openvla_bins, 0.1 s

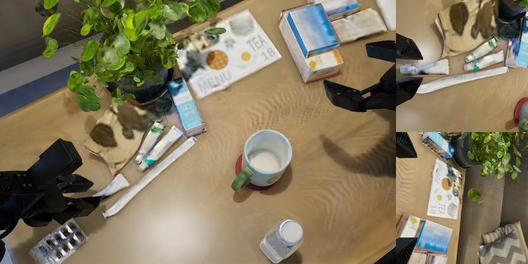R 250 -119 798, -57 -32 76, 74 -60 30, 108. L -203 117 857, 41 7 91, 56 77 -31, 29. Camera 882, 0 -38 -92

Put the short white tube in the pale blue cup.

131 124 128 126 133 133 253 128 128 128 128 128 128 68
